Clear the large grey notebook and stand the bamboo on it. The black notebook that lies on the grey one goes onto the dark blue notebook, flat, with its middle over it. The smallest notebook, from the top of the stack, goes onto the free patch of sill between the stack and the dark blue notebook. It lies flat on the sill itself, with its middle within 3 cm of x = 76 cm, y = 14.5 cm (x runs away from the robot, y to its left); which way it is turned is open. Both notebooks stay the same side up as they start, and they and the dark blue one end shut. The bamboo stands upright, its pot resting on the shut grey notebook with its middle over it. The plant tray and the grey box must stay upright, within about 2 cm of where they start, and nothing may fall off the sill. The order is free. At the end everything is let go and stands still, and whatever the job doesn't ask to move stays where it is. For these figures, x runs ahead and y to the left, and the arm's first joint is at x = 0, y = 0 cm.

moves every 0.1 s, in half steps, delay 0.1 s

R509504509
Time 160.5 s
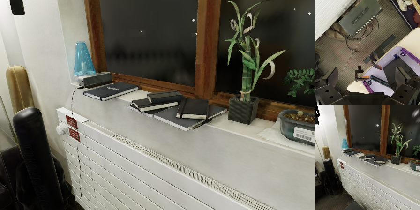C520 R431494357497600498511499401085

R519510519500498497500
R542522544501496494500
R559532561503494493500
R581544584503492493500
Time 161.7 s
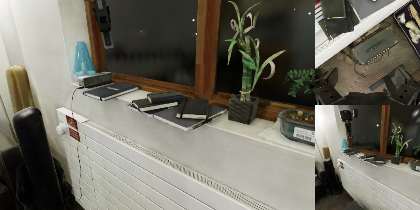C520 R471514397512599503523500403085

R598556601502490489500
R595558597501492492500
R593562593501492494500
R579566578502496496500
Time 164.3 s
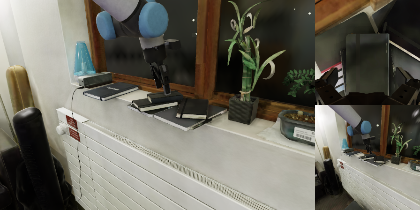C520 R505556432520598506530500405085

R503522500
R502510499
R500506497
R500502497500500500460
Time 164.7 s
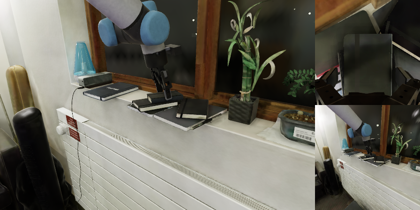C520 R506559432520598506530500405085

R499502498500500500460
R499502498500500500460
R499502498498500501460
R499502498500500503460
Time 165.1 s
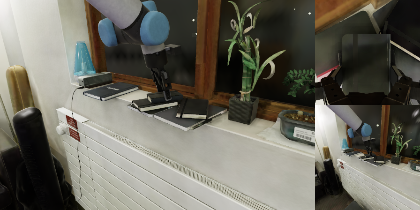C520 R506559432520598506530500405067

R498502497500500503460
R498502497500500500460
hold
hold
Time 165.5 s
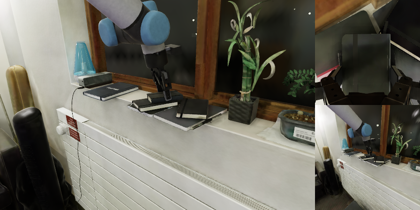C520 R506559432520598506530500405067

hold
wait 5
R497488500
R496474501
R483464515500496500490
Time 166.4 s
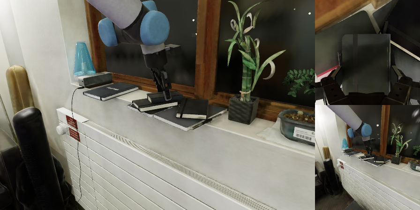C520 R506559432520598506530500405067

R474462529500492500490
R449474559500482500490
R432484579500476500490
R413494598502470499490
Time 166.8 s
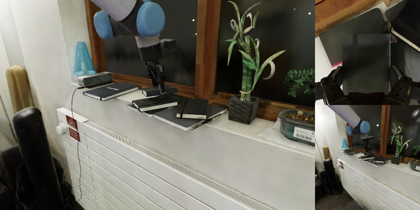C520 R500555438519598507537499407067

R408498601502468499490
R415504597500470500490
R423510588500472500490
R451528558501482502490
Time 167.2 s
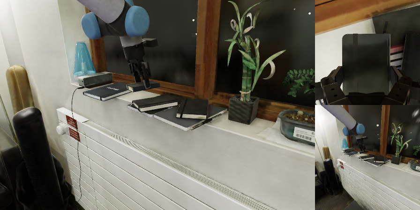C520 R484555455518598511554499416067

R469544535501488502490
R491550514
R496550508
R500534503
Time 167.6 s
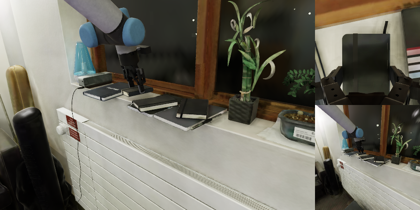C520 R478563461516598512559500419067

R500524503
R500508503
R501504502
hold
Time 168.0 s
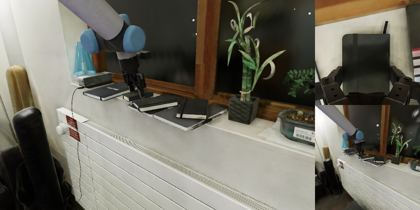C520 R479567461516598512559500420068

hold
R498500501500500500517
R498500501500500500517
R500500500500500500517
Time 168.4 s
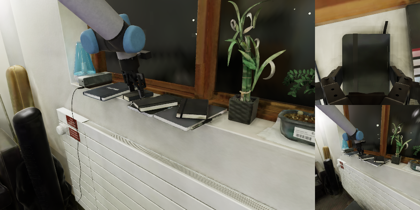C520 R479567461516598512559500420070

R500500500500500500512
R500488500
R500474500
R499440498
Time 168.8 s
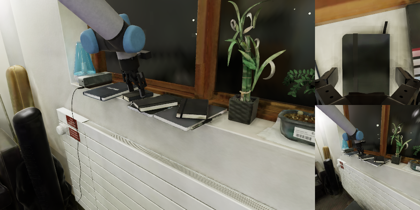C520 R478566461516598512559500420084

R498412497
R509404489503498498500
R520414483505496494500
R546440464510492490500
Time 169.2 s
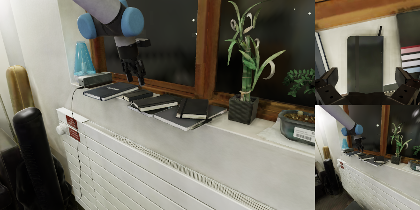C520 R479554460517598512560500420084

R565458453512490489500
R592478433517484485500
R608486424519480481500
R618492414522478479500
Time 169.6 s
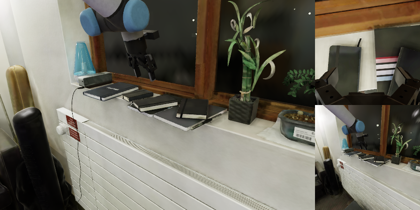C520 R491548451522595522566502425084

R618492414522478479500
R616490415522480479500
R616490415522480479500
R605492424519482481500
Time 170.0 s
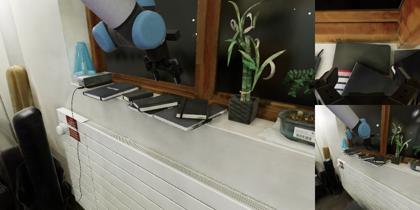C520 R512548436530588538576502435084

R591496431517482483500
R564498451511488487500
R546500464509492491500
R525502480505496496500
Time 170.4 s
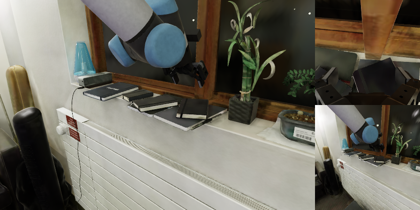C520 R528547425534580549582500443084

R519500486
R508500494
R505500496
hold
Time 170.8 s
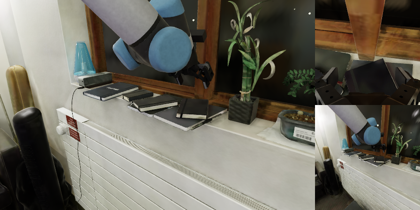C520 R530547422534579551583500444084

hold
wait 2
R504510505500500500490
R509518509500500500490
R519538519500500500491
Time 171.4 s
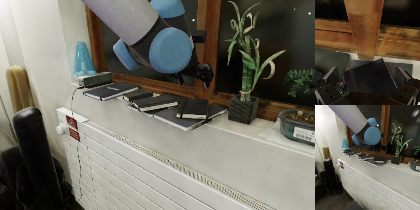C520 R531548423534579551583500444079

R526550528
R525554531
R521548529
R516536523
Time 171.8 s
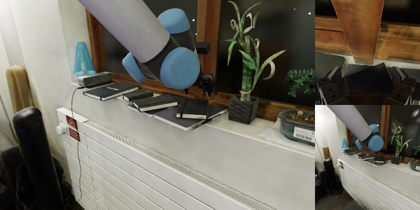C520 R535557427534579551583501444075

R515530521
R509518516
R505514511
R500506507
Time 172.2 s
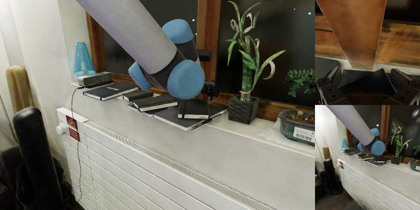C520 R537562430534579551583500444075

R501502504
R496500495
R495500489
R490500473
